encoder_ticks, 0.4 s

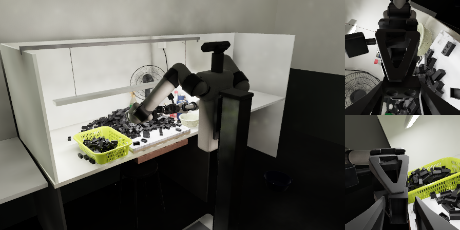R joints -35 40 -63 -77 72 -18 -64, 455 -7 191, 7 99 12, 92 -2 -38, 36. L joints -26 39 -39 -84 -34 -56 -11, 449 9 190, 13 -97 -20, -37 14 -92, 41. Camera -848 990 753, 72 -60 -34, -64 -77 0
1644,2501,1335,1169,2872,1844,1323,36,1748,2490,1602,1087,1663,1415,1924,41

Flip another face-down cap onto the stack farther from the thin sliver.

1644,2502,1334,1170,2868,1849,1323,36,1748,2490,1602,1087,1663,1415,1924,36
